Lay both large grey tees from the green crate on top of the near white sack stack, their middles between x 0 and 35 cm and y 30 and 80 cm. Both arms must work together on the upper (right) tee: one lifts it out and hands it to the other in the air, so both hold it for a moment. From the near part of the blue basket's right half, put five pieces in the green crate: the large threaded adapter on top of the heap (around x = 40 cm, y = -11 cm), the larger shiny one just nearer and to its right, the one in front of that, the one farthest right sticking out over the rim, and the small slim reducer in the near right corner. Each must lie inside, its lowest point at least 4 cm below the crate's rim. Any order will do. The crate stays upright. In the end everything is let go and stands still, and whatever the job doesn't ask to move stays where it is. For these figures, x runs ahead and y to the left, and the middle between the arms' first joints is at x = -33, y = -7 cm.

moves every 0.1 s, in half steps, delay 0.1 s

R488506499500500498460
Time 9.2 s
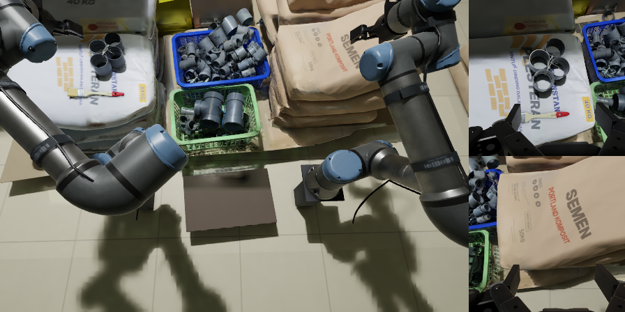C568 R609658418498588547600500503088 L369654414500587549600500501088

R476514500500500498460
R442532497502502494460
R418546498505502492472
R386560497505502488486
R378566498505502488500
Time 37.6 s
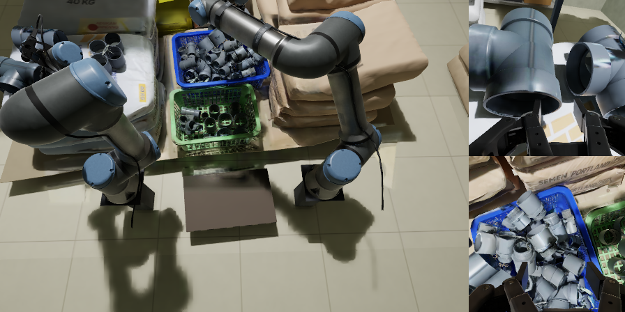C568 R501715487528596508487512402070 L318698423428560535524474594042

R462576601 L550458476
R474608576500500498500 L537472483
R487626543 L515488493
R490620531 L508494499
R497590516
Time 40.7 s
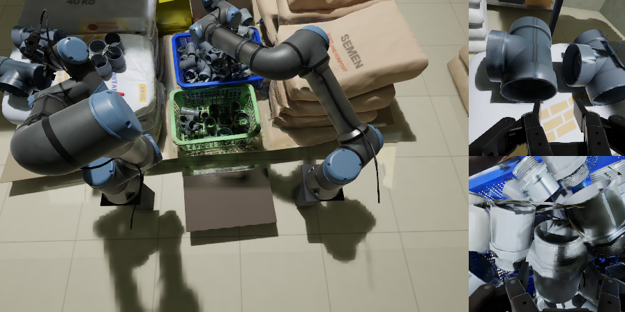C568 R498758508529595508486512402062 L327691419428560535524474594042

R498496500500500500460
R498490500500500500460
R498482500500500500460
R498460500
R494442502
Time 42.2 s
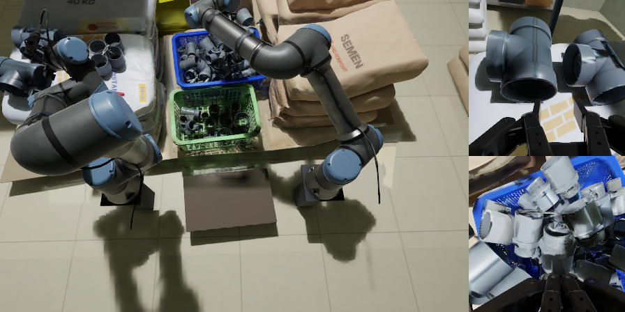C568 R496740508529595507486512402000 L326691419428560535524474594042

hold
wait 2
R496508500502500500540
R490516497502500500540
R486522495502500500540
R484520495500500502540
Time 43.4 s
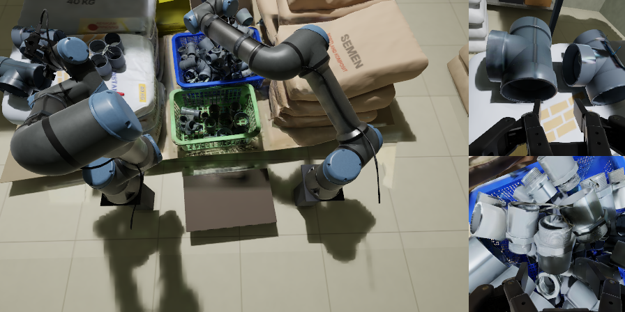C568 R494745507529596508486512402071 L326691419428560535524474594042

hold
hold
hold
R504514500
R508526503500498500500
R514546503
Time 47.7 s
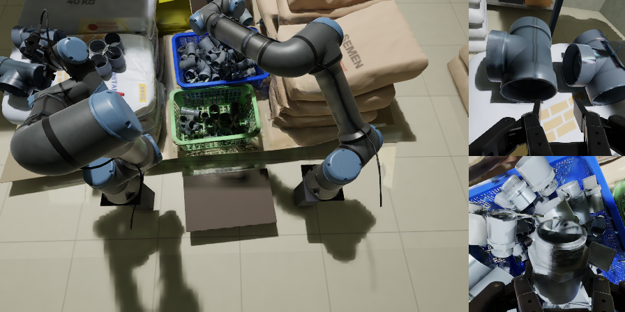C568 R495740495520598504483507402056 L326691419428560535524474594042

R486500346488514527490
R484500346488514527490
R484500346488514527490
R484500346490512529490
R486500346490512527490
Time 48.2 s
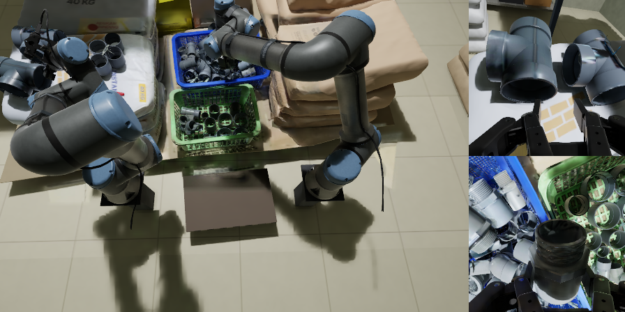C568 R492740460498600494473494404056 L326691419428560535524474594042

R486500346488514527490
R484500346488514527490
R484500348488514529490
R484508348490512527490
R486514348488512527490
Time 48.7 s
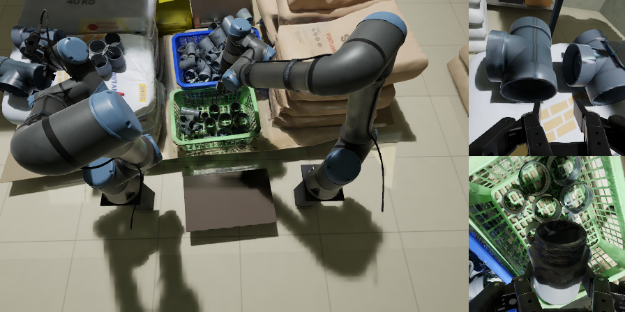C568 R488740425475596487466478408056 L326691419428560535524474594042

R487546365490512523490
R489574381490510521490
R494618425495508514490
R497642456495504508490
R499650488
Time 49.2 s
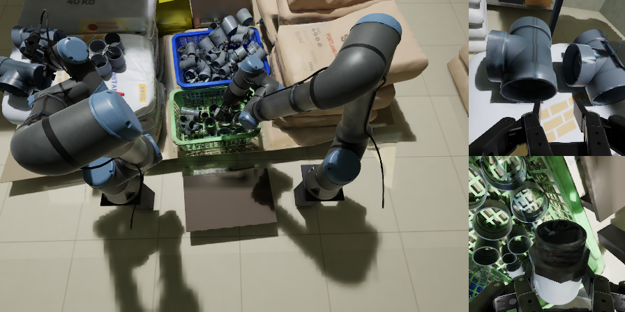C568 R486755399458589483464467413056 L326691419428560535524474594042

R500644494
R502612498
R502586498
R500550500
R500538500
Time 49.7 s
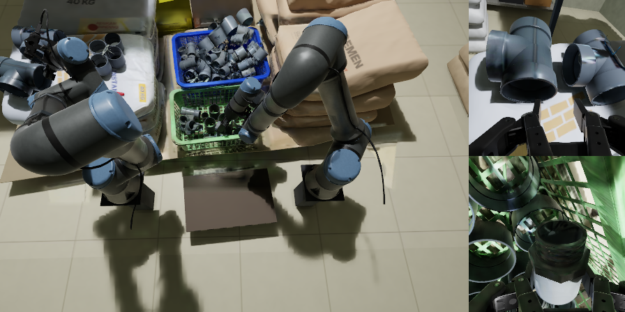C568 R486780398458589483464466413056 L326691419428560535524474594042

R500520500
R500512500
R500506500500500500514
R500504500500500500514
R500504500500500500514
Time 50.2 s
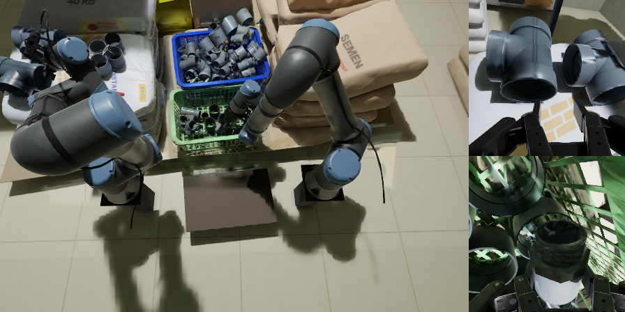C568 R486784398457589483464466413058 L326691419428560535524474594042

R500502500500500498509
hold
hold
hold
hold
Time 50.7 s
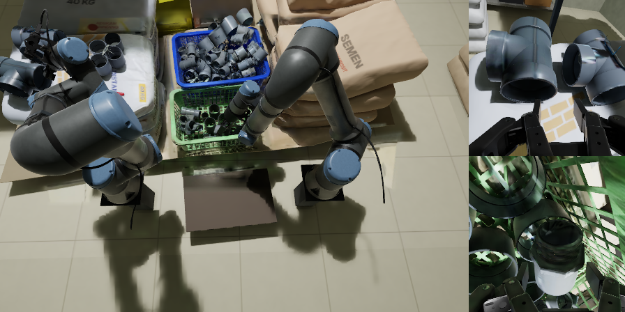C568 R486784398458589483464466413070 L326691419428560535524474594042

R506488502
R512476505
R518440505
R516412505
R510378505
R506366502
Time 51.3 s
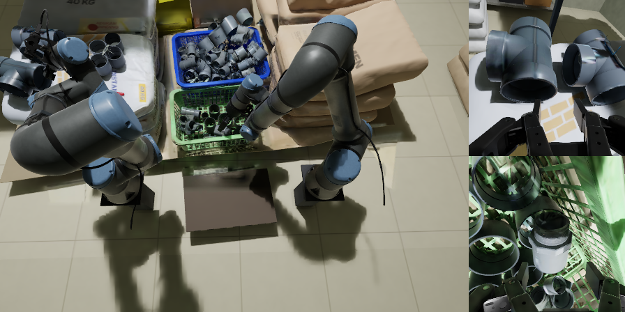C568 R488772399458589483464466413070 L326691419428560535524474594042

R508366525500494496508
R510378547503488492508
R519412590505476484508
R525440614508470479500
R531474639510464473500
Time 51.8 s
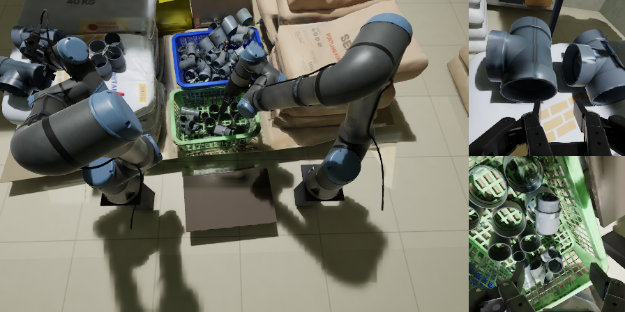C568 R490746410466592481470470409078 L326691419428560535524474594042

R533492641510464471500
R533502641510464471500
R533502641508464473500
R533504641508464473500
R533504643508464473500
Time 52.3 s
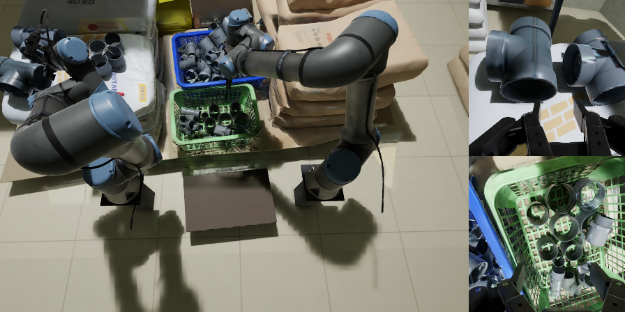C568 R497744442491598483492482402078 L326691419428560535524474594042

R533504643510464473500
R533504643508464473500
R533504643508462471500
R533504643508464471500
R530504631508466475500
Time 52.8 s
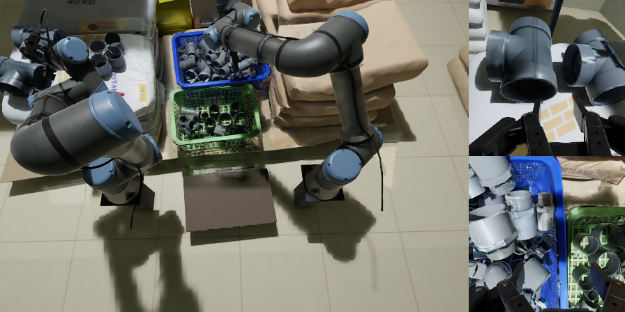C568 R504744474517598491517488402078 L327691419428560535524474594042

R527504618508470477500
R520504582505478484500
R514504555503486488500
R508504521500494494500
R503504508
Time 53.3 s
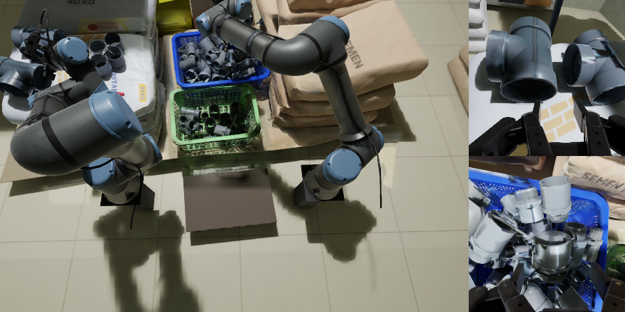C568 R509744495531595500533490406078 L327691419428560535524474594042

R502504498
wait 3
R504514500
R510528501
R516550499500498500500
R522562500
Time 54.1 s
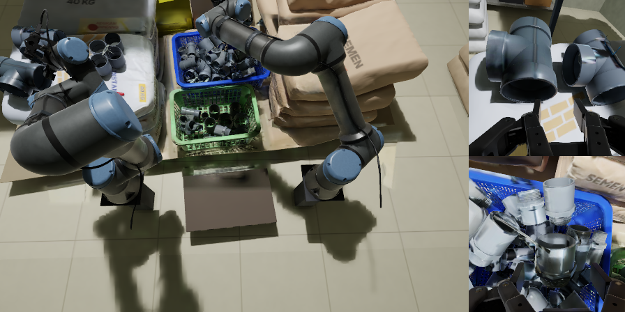C568 R510747496532595501534489406078 L327691419428560535524474594042

R520558500
R518548501
R512534499
R510530499
R506518500
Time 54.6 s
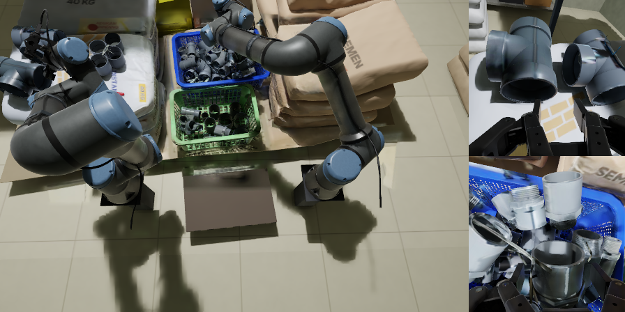C568 R513757496532595501534490407078 L327691419428560535524474594042

R504510500
R502502500498498500460
R502500500500498500460
R500500500500500500460
R500502500500502500460
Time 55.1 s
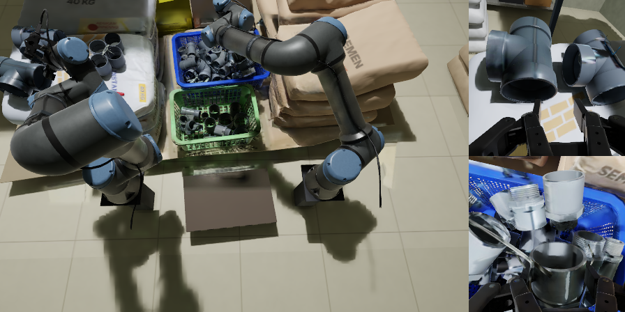C568 R514758496532595501535489407062 L327691419428560535524474594042

R500494500500500500460
R502486500500500500460
R500464500
R496444500
R492422501
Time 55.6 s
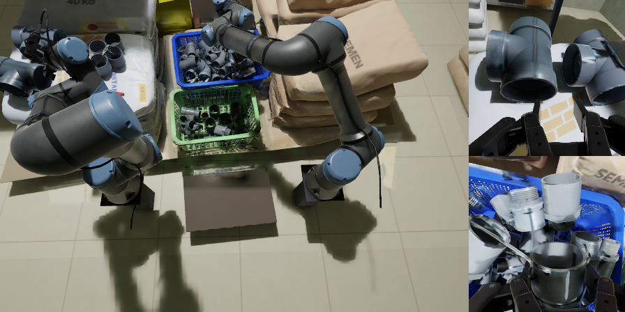C568 R514755496532595501535489407062 L327691419428560535524474594042

R490412499
R492426501
R494448500
R496476500
R498486500
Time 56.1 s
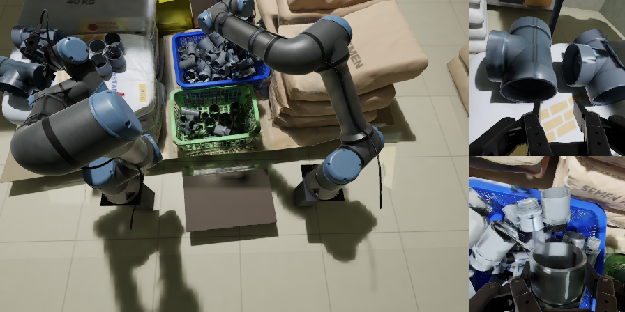C568 R512741496532595501535489407062 L327691419428560535524474594042

R498494500
R498496500
R498496500
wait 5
R497500486498502502490
R494500471496502504490
R485502433491508509490
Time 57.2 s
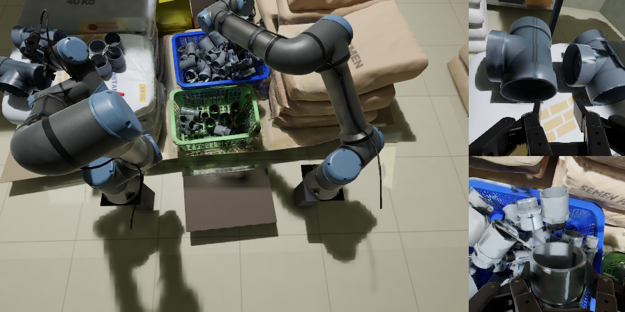C568 R512739494531595500534489407062 L327691419428560535524474594042

R479502404487510513490
R470502369485516517490
R469502359482516519490
R466502351482518519490
R468502351480518519490
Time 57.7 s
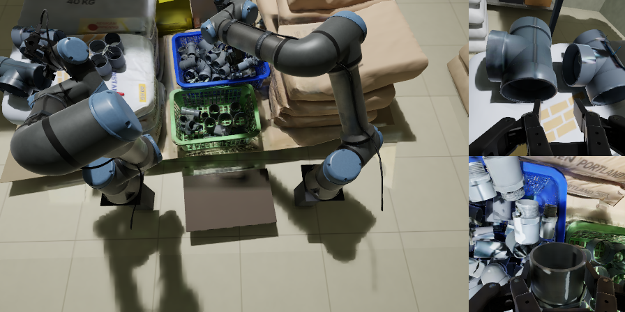C568 R506740470519597487526482405062 L327691419428560535524474594042

R466502351482518519490
R468502351482518521490
R465510353482516521490
R467520353482516519490
R472558373485514515490
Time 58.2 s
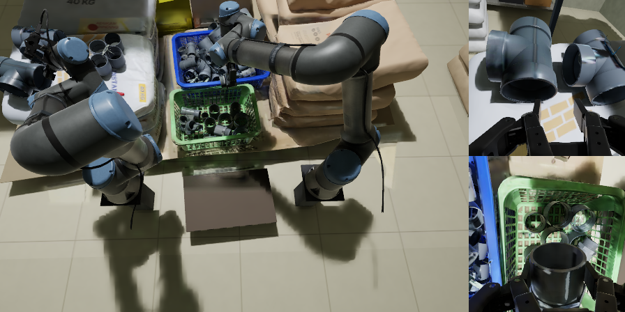C568 R498740436501596472517472405062 L327691419428560535524474594042

R476588392487512513490
R487626437491508507490
R493644463494504504490
R501650490
R500644494
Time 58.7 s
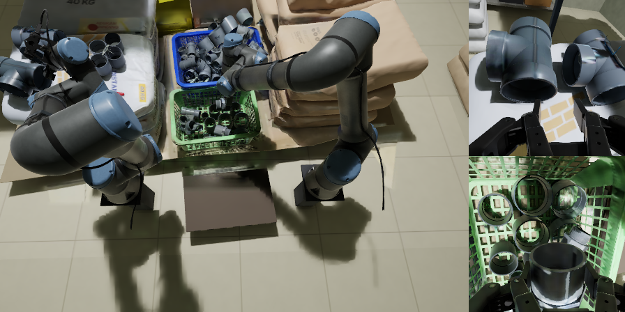C568 R494763418492593465512466407062 L327691419428560535524474594042

R504612498
R504584498
R504550498
R504538498
R504520498
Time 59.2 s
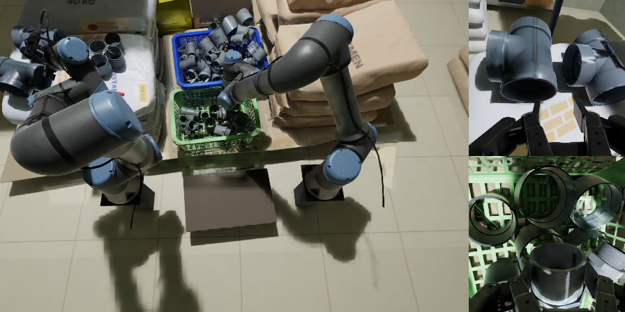C568 R494783418492593465512466407062 L327691419428560535524474594042

R504512498
R504508498500500500514
R504508498500500500514
R502506498500500500514
R500502498500500500509
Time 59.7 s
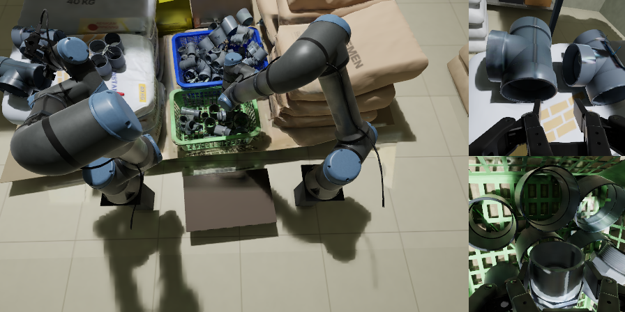C568 R494785418491593465512466407072 L327691419428560535524474594042

hold
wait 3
R502486506
R503472510
R503428514
R501396514
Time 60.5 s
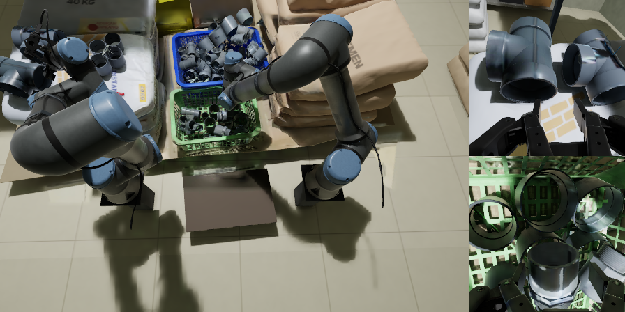C568 R494782419492593465512466407076 L327691419428560535524474594042

R502372520500500498500
R504374524
R513396565501496488491
R522422600501494482491
R531460639500492474491
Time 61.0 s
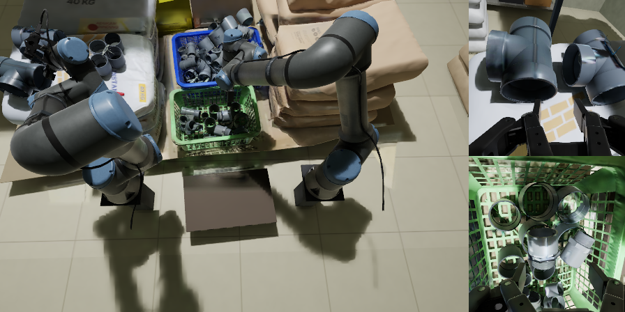C568 R496758426496593464512465407071 L327691419428560535524474594042

R537484645498494472500
R538498651498494470500
R538500651500492470500
R536502649500492470500
R536502651500492470500
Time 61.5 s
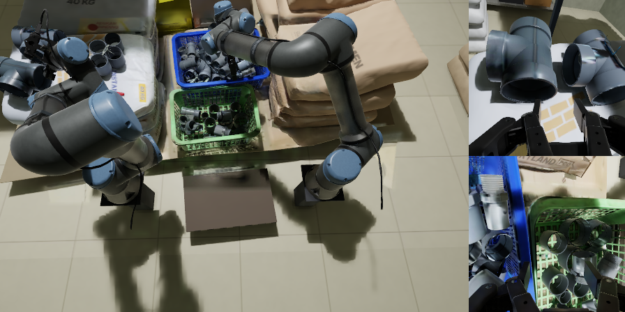C568 R504754459519591465509462408066 L327691419428560535524474594042

R535502639500494472500
R532502629500494474500
R523502590499496482500
R515500563499496488500
R510500525
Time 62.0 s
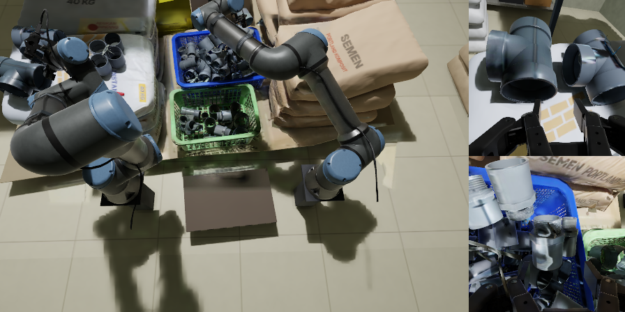C568 R510754487538586466505461408066 L327691419428560535524474594042

R505500512
hold
R500496502
R500496502
R500496502
hold
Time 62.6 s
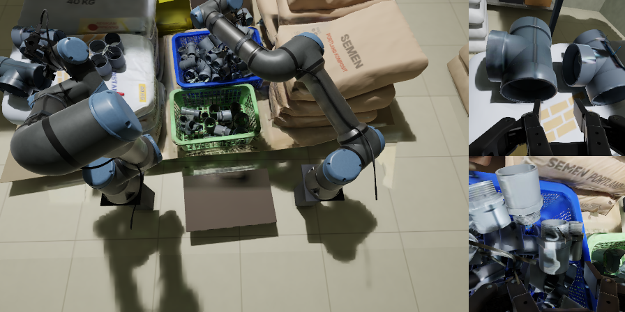C568 R511755489540585466505460408066 L327691419428560535524474594042

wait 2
R506510496
R511522491
R519542483
R524554480500502502500
R524552480
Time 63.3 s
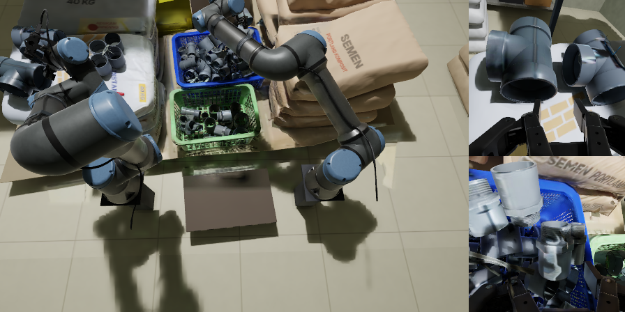C568 R513759488540585466506461408066 L327691419428560535524474594042

R517542483
R511528489
R509522491
R506512494
R502506498
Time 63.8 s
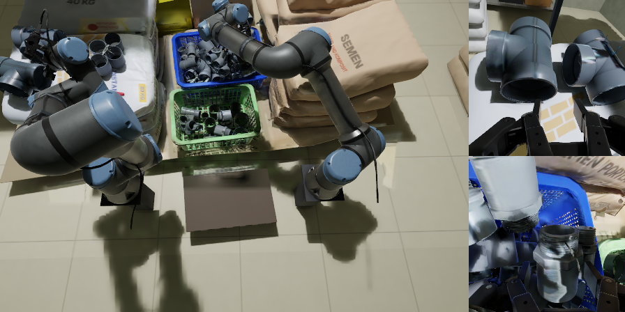C568 R517767484539585465505460408066 L327691419428560535524474594042

R500500500500500500460
R500500500500500500460
R500502498500500498460
R500502500500500498460
R500494500500500500460
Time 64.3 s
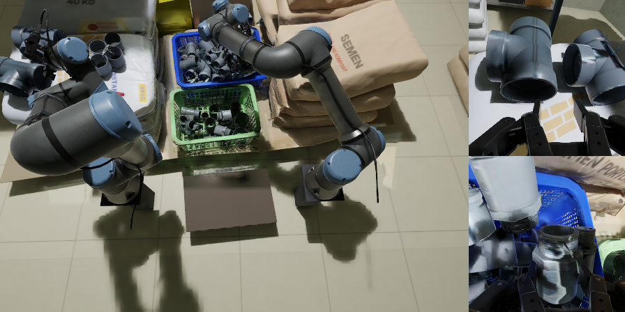C568 R517767484539585466505461408050 L327691419428560535524474594042

R500488498500500500460
R498466498
R494446500
R488424499
R488416499
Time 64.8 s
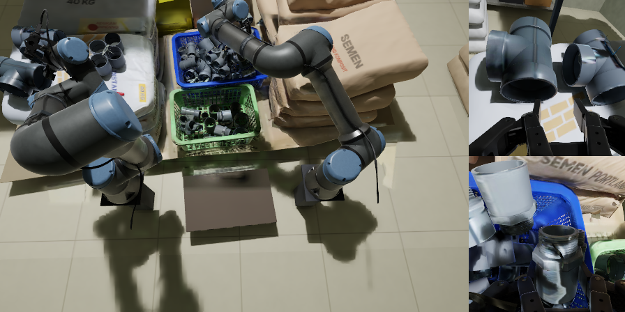C568 R517761484539585466505461408050 L327691419428560535524474594042

R490430499
R492450499
R494478500
R496488500
hold
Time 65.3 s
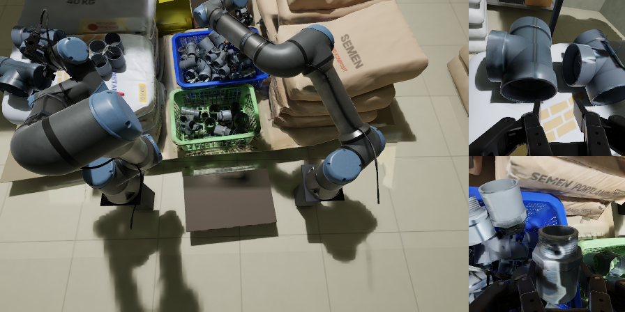C568 R515749484539585466505461408050 L327691419428560535524474594042

hold
hold
R491500487504500502490
R484500479508502507490
R462500451519502514490
R443500433529504518490
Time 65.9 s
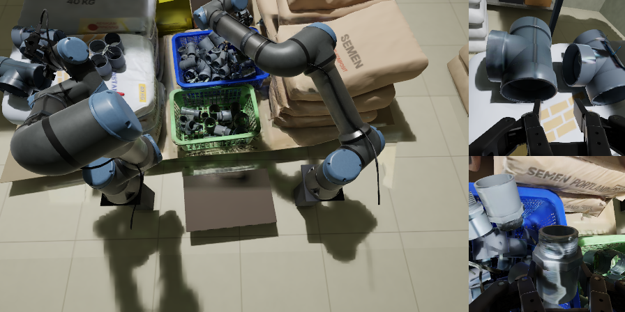C568 R513749482537587468505464407050 L327691419428560535524474594042

R423500406538504523490
R414498399542506527490
R410498391546506530490
R410498393546506530490
R410500391546506530490
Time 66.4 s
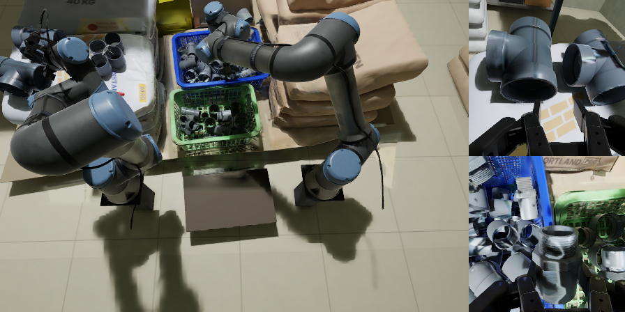C568 R495749461518598496506495400050 L327691419428560535524474594042

R410504391546506530490
R416526397544506528490
R423546406540506525490
R445584435529504518490
R465608457517502511490
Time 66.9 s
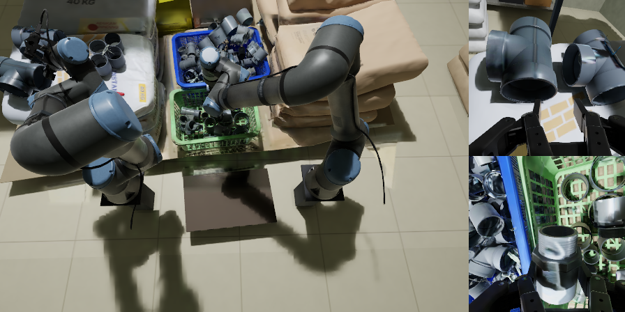C568 R476755438497596529499529404050 L327691419428560535524474594042

R487626485508500505490
R495622492
R502596500
R502572500
R502542500
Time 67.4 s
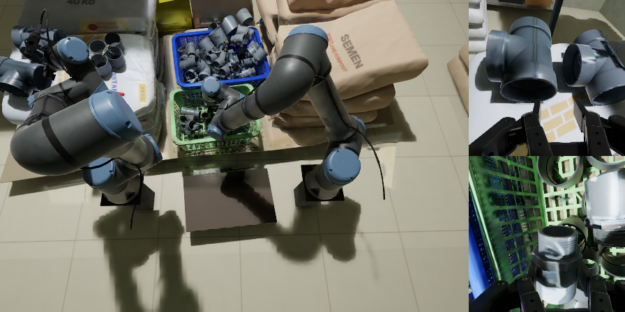C568 R473779434493593535497535406050 L327691419428560535524474594042

R502532500
R500516500
R500510502
R500504502500500500514
R500504502500500500514
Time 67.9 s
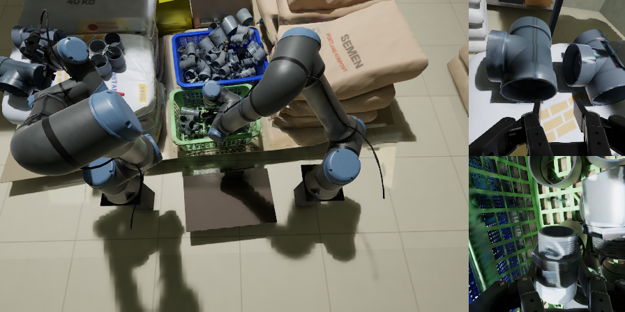C568 R473784434493594535497535406050 L327691419428560535524474594042

R500504500500500498514
R500504500500500498509
hold
hold
hold
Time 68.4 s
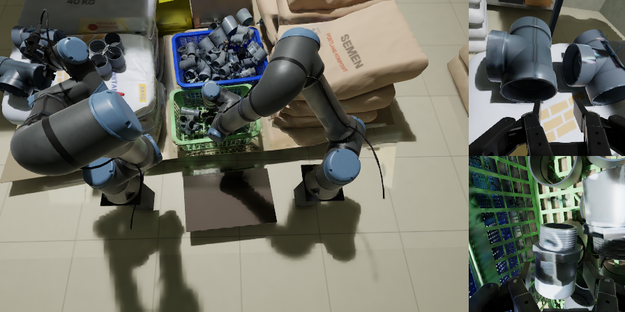C568 R473784434494594535497535406064 L327691419428560535524474594042

hold
R500486496
R503474490
R503434488
R503404488
R504376498498500500500
R510374505
R535392537486498495487
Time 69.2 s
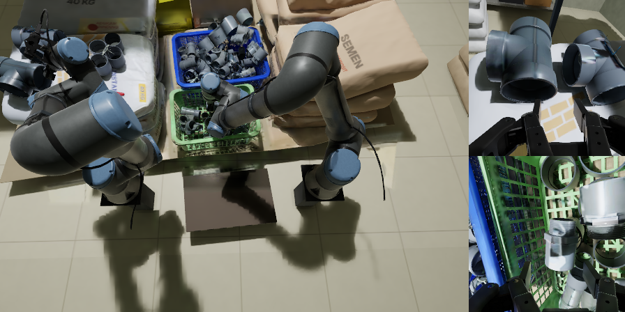C568 R474767432495594534497534406064 L327691419428560535524474594042

R561414561479496488487
R587450591467494483488
R597472598465492481500
R604490604463492481500
R604498602464494479500
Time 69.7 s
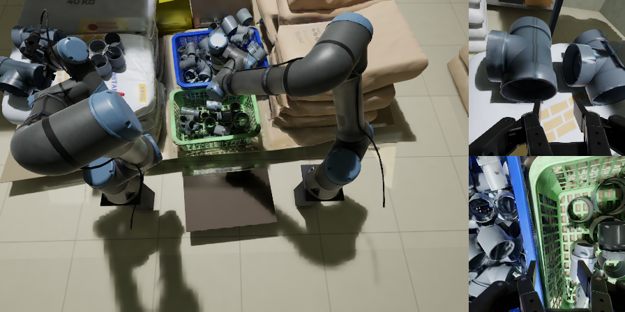C568 R490753449504599514504514401051 L327691419428560535524474594042

R604500602464494479500
R604500604464494479500
R597498596465494483500
R587498587469494484500
R562500559477496488500
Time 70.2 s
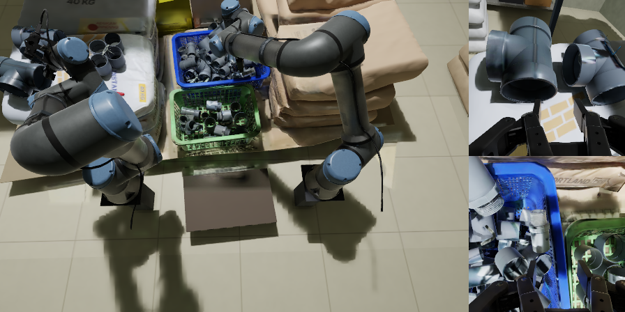C568 R513752471519597487508485401051 L327691419428560535524474594042

R541500541485496491500
R517500515494498498500
R507500509
hold
R500496502
